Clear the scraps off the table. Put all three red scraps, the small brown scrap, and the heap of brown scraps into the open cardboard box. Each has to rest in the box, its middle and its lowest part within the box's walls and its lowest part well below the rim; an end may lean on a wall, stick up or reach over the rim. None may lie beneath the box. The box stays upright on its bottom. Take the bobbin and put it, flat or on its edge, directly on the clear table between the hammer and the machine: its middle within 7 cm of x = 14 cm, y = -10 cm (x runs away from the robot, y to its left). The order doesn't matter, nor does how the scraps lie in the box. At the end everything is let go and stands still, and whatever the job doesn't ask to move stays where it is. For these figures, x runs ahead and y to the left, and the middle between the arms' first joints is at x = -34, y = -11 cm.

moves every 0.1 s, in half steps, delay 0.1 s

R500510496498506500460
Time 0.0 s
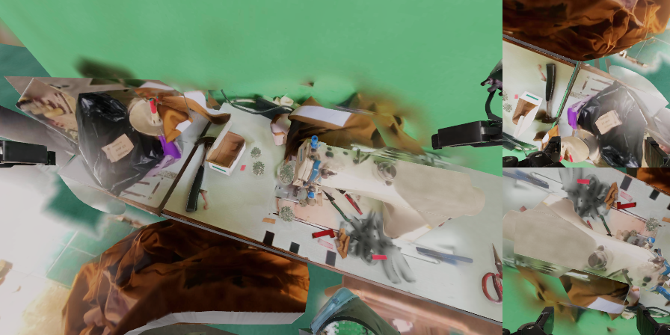C559 R588583310499587549400501495088 L406587301498588547400502493088

R499522492496510500460
R498554480492526501460
R497580468488540501490
R497618454486560501460
R496646442484576500475
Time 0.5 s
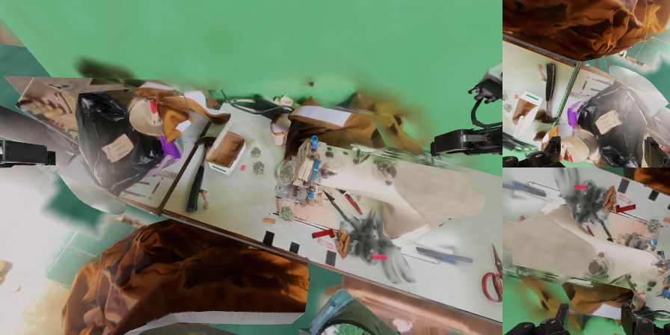C559 R588590307504589545400501507047 L406587301498588547400502493088

R496666436486586497487
R497678432487594495487
R497686430491596493500
R497688432495598490500
R499690434501598486500
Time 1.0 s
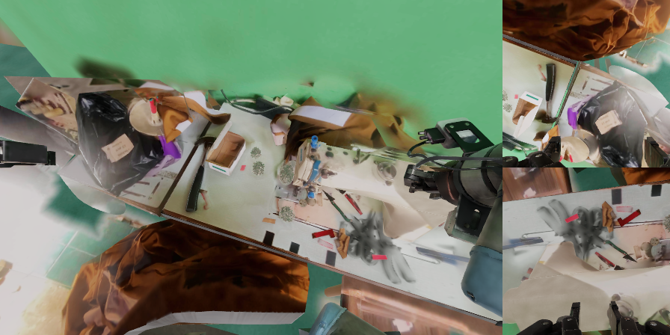C559 R587619297525592530417505555034 L406587301498588547400502493088

R500692436504598483500
R502694440510598479500
R502694440514596477500
R502690443518594474500
R503688445521590472500
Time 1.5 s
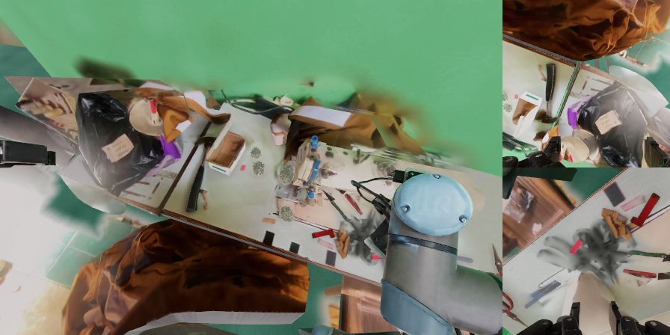C559 R588646289544588517451509587034 L406587301498588547400502493088

R503670453521580472500
R504654459519572472500
R505624467518558476500
R504600476514546480500
R502572484511532485500
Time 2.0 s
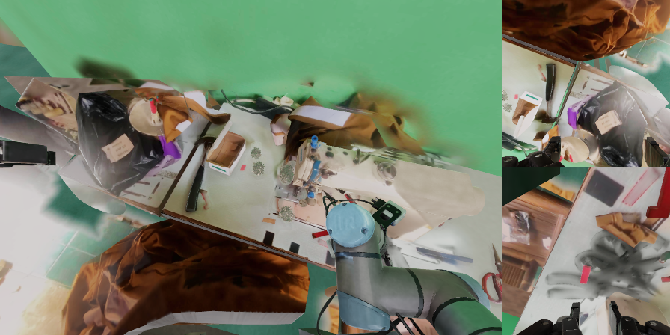C559 R588669283560580504488504599034 L406587301498588547400502493088

R503552488509524489500
R501534492505516493500
R501524494504510496500
R500514498502506498500
R500508498
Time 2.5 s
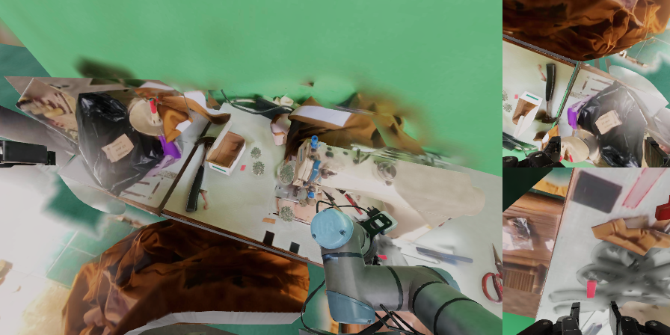C559 R589676281564577501498501600034 L406587301498588547400502493088

R500504500
hold
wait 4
R506506499
R512514499
R526532499
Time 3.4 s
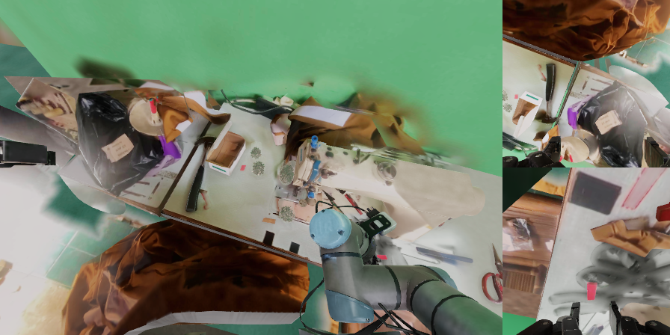C559 R589677282564577501499500600034 L406587301498588547400502493088

R538546498
R542550498
R542550498
R534544499
R530536499
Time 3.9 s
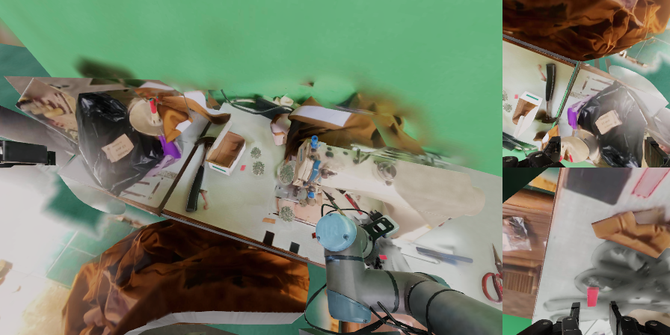C559 R594683282564577501499500600034 L406587301498588547400502493088

R522528498
R518522498
R512516499
R510512499
R506508499
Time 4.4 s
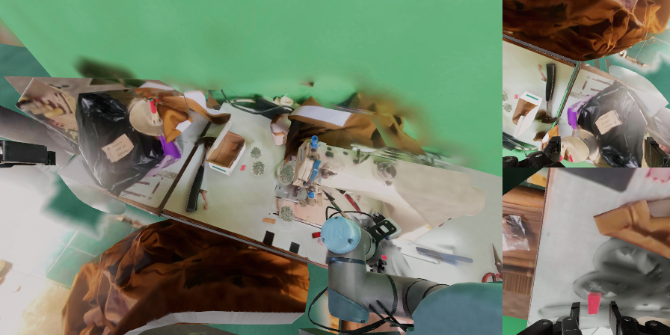C559 R597687281564577501499500600034 L406587301498588547400502493088

R504506500
R502504500
hold
hold
hold
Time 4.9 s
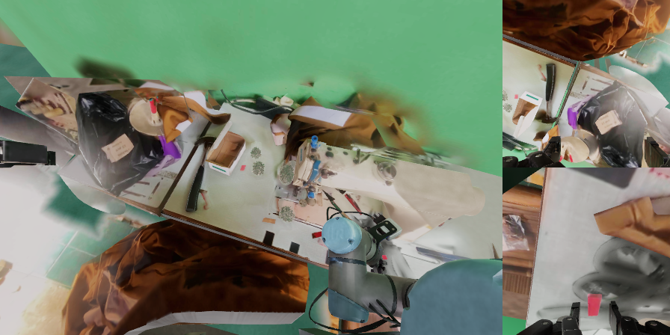C559 R598688281564577501499500600034 L406587301498588547400502493088

hold
hold
R500502500
hold
hold
R500502500
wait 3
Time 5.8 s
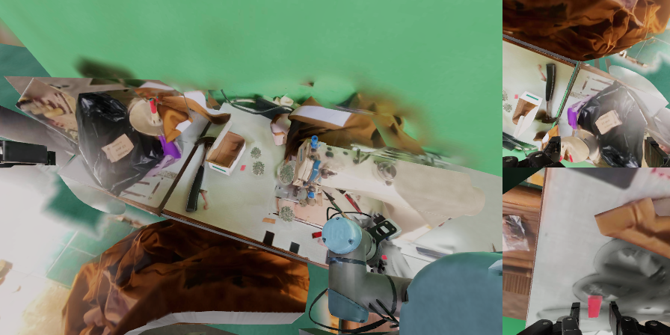C559 R598688281564577500499500600034 L406587301498588547400502493088

hold
hold
hold
R500502500
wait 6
R500498500
R500496500
R500496500500502500466
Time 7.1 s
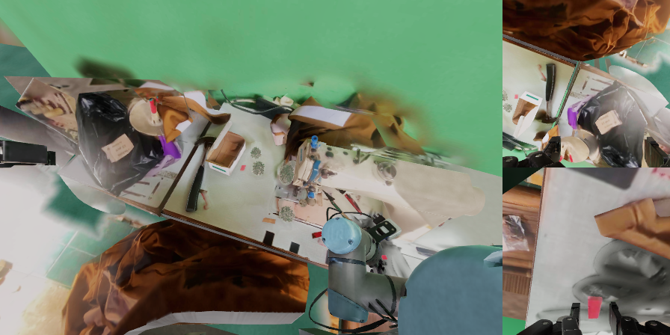C559 R598688281564577500499500600034 L406587301498588547400502493088

R500496500500502500466
R500496500502502500466
hold
R500498502502500500480
R500498502500500500488
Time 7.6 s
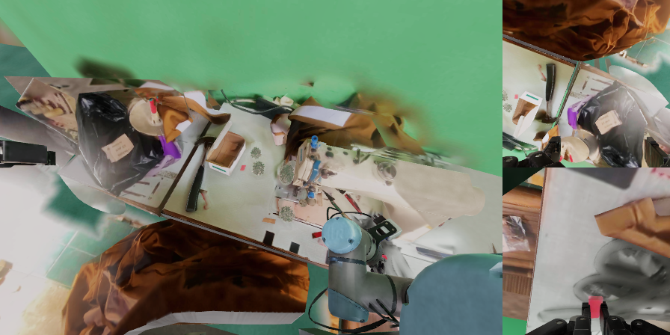C559 R598688281564577500500500600013 L406587301498588547400502493088

R500500502500500500488
R500500500500500500488
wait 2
R492488501
R486476499
R460454502502500500490
R438436504504502502490
R395428515511504507490
R358422524515506511490
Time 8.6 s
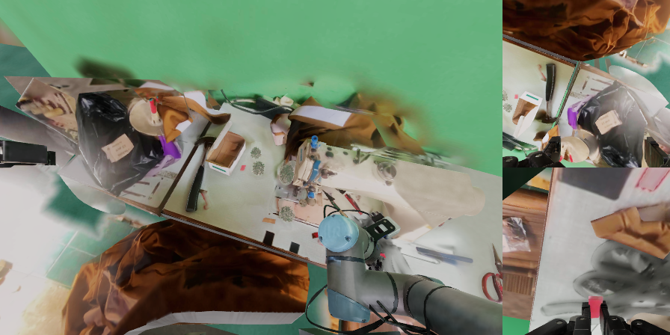C559 R592682282564577501500499600013 L406587301498588547400502493088

R321430536522510516490
R295438545526512521490
R280450552527514525490
R271460557525516528490
R267468566521516530490
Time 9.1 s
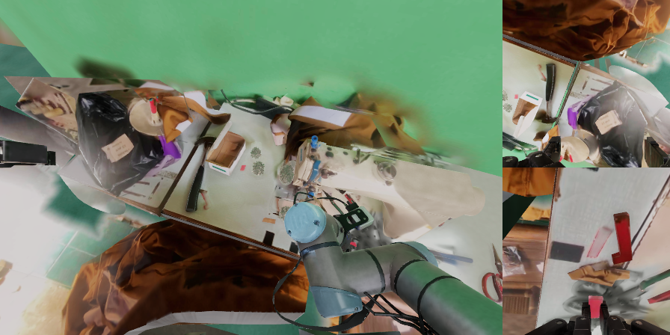C559 R564673289556582508506486599013 L406587301498588547400502493088

R268474571515518531490
R273478585509518533490
R279480597501518534490
R290482613495518535490
R300482629489518535490
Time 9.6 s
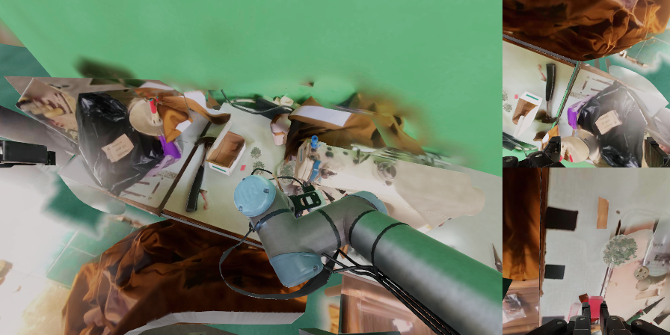C559 R530669302542590508518482597013 L406587301498588547400502493088

R320482645482518542490
R335482655479518546490
R354484667473520553490
R371484674472520557490
R385486680470520559490
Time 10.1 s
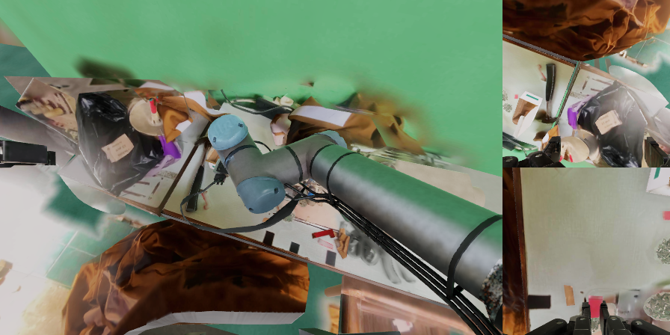C559 R505666325520598496530498595013 L406587301498588547400502493088

R398488681470520561490
R409492674472520557490
R420496665471518555490
R428504644475516547490
R434510627478514540490
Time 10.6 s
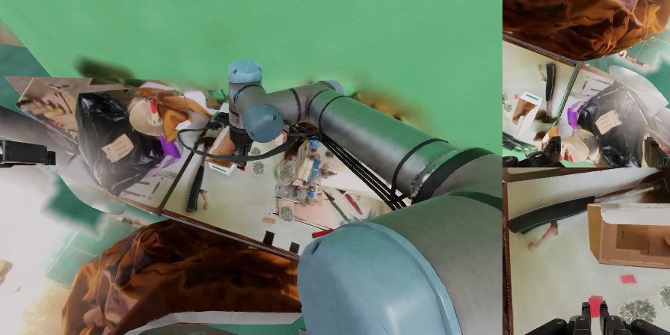C559 R490664351490597480536522591013 L406587301498588547400502493088

R444526600483510530490
R451542577488508521490
R461560554491504513490
R469574535495502509490
R478572520
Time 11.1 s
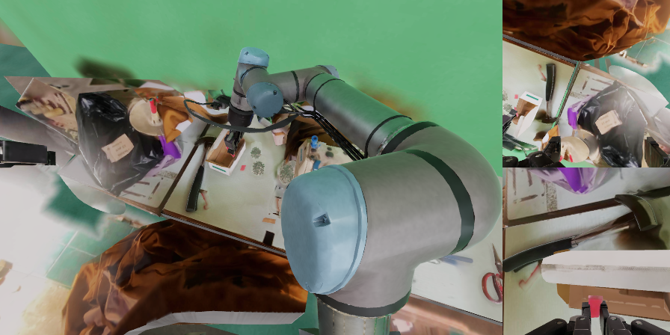C559 R482670363476594474537533587013 L406587301498588547400502493088

R483566514
R489552507
R490542503
R494532501
R496524500
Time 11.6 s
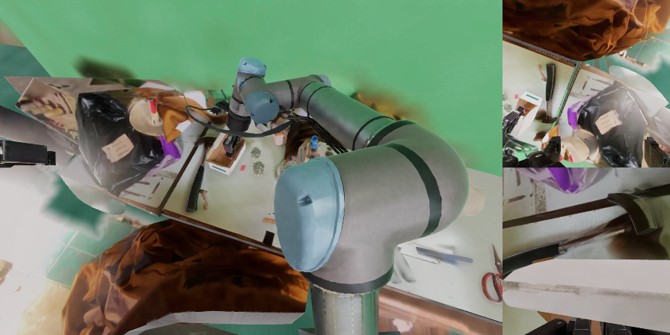C559 R480677365475593474536534587013 L406587301498588547400502493088

R498516500500500500514
R498512498500500500512
R500508498500500500512
R500508498498500500512
R500506498
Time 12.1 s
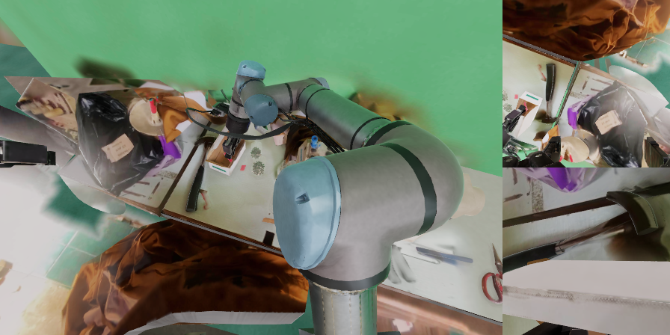C559 R480679365475593474536534587025 L406587301498588547400502493088

R500504500
hold
hold
hold
hold
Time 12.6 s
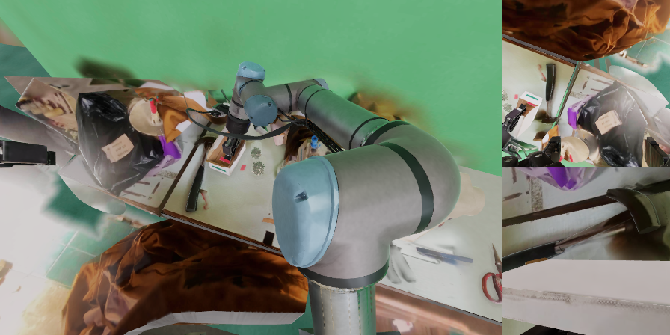C559 R480680365475593473536535586024 L406587301498588547400502493088

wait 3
R502486498
R506474497
R512444495
R515416492
R522410482504500498500
R527414471505498493500
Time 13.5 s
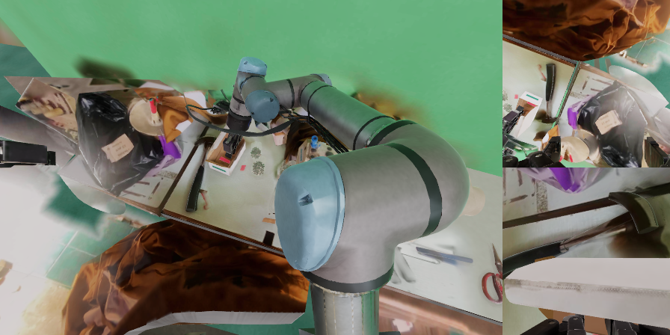C559 R481673364475593473536535586024 L406587301498588547400502493088

R537434444509494487500
R546456419512490479500
R558478382517482470500
R568496353520478462500
R578512331524474455506
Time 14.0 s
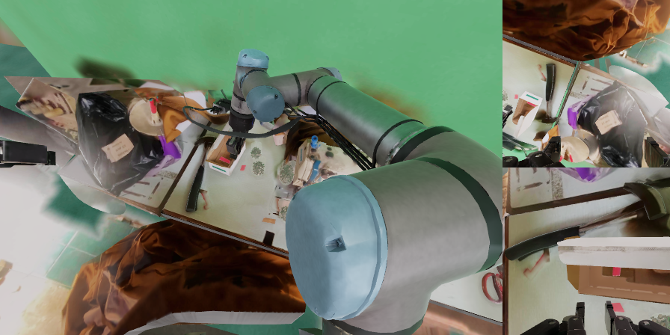C559 R488666353486596477535526590024 L406587301498588547400502493088

R582524319525472451506
R586532317523470451506
R589538320521472452506
R586538339518474458500
R584536359515478464500
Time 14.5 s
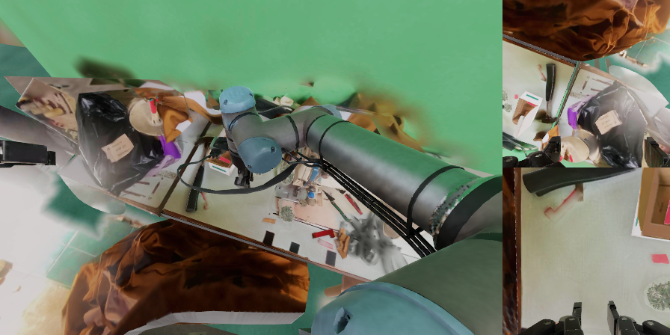C559 R500670326513599488525508596030 L406587301498588547400502493088

R573530388512482475500
R564524413508486481500
R548518439505490489500
R536512456503494492500
R525508471504496496500
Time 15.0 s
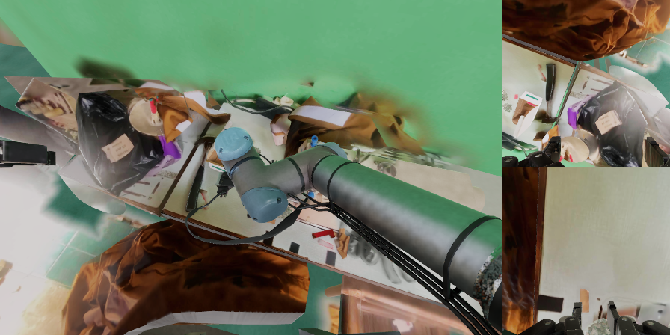C559 R510675312524597494518501598030 L406587301498588547400502493088

R516504480
R511502487
R505500491
R504500496
hold
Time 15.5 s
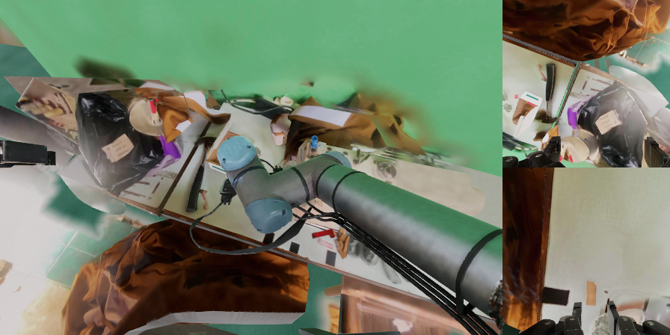C559 R512675310525597495517500599030 L406587301498588547400502493088

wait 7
R502508500
R504518500
R510538497
R516560496
R518566496
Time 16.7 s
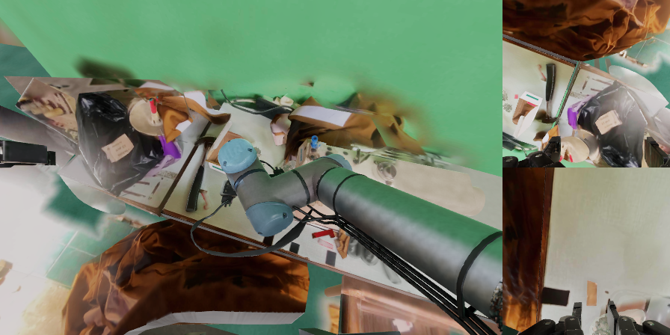C559 R513678310525597496517500599030 L406587301498588547400502493088

R518568496
R516558496
R514548497
R512538497
R508530499
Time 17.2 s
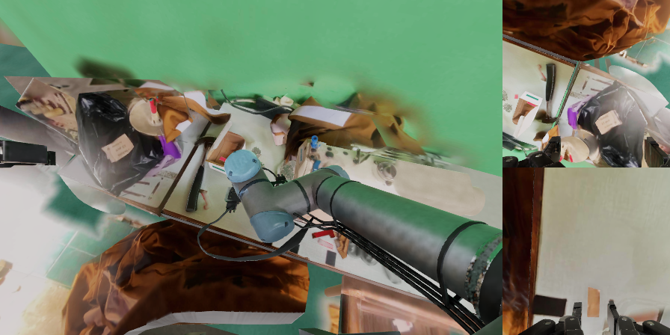C559 R515686309525597496517500599030 L406587301498588547400502493088

R506522499
R506518499
R504512500
R504510500
R502508500
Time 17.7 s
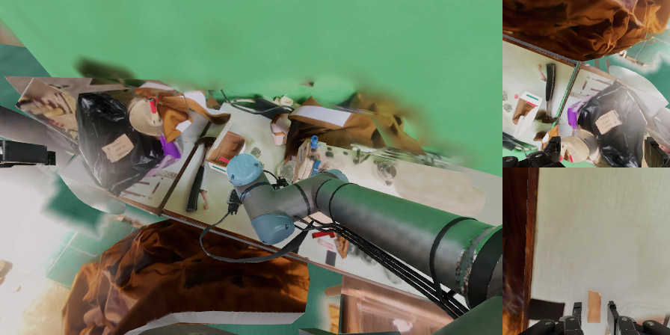C559 R516688309525597496517500599030 L406587301498588547400502493088

R502506500
R502504500
R502504500
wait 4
R502504498
R502504498
hold
R500504498
R500500500
hold
R498490498
R498488498
R498488498
R496490498
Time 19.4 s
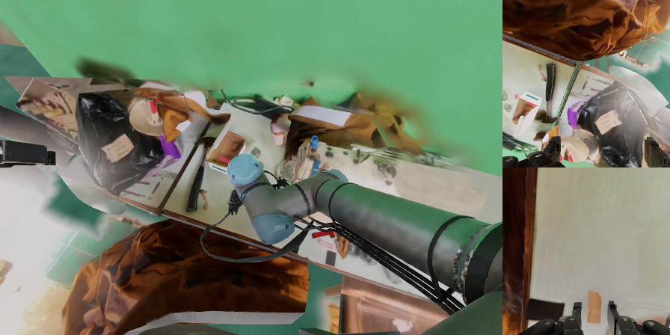C559 R516689309526597495517500599031 L406587301498588547400502493088

R496490500
R496494500
R498494500
R498496500
hold
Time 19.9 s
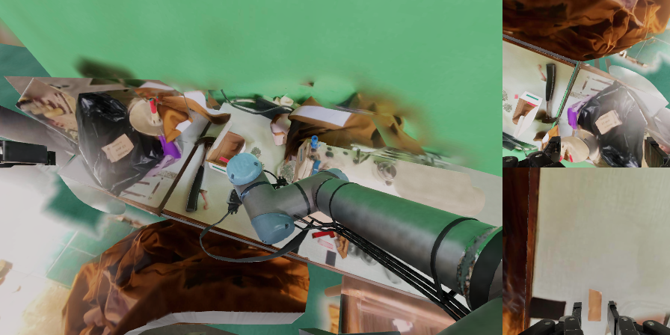C559 R516688309526597496517500599031 L406587301498588547400502493088

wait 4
R502508502
R504514502
R504514502
R504514500
R504510500500500500470
